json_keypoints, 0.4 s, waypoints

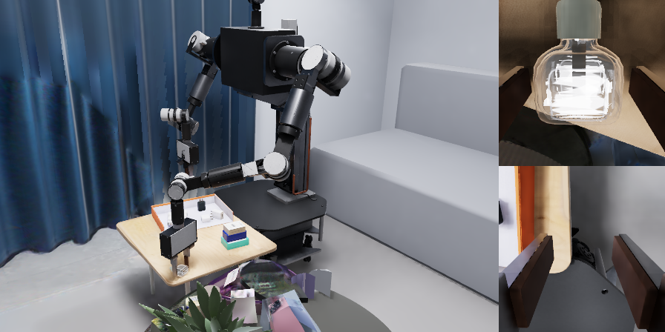R 347 -147 132, -1 0 -100, 0 -100 0, 33. L 646 382 23, 0 0 -100, -91 -42 0, 56. Base. Camera 1196 1643 898, -52 -78 -34, -83 55 0
{"right": {"points": [348.1, -147.7, 252.0, 347.1, -120.8, 132.0, 347.3, -174.2, 132.0]}, "left": {"points": [645.7, 381.5, 142.5, 611.5, 366.2, 22.4, 680.4, 397.9, 22.6]}, "base": [0.0, 0.0, 0.000]}

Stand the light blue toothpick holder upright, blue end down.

{"right": {"points": [348.1, -147.8, 252.0, 347.2, -120.5, 132.1, 347.3, -174.6, 131.9]}, "left": {"points": [634.2, 363.9, 199.1, 599.8, 345.6, 79.5, 672.8, 366.3, 79.4]}}
